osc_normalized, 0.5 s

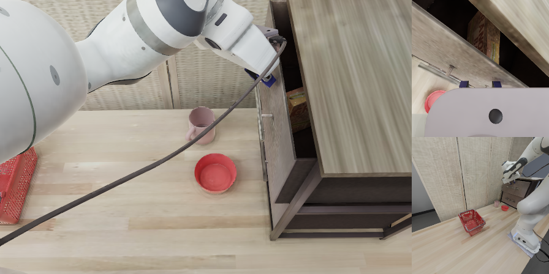R 407 -341 408, -16 -65 -75, -77 -39 50, 35. Camera 1 -250 868, 51 2 -86, 1 -100 -2

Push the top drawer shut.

[0.003, -0.097, -0.001, 0.007, 0.003, 0.004, 0.14]
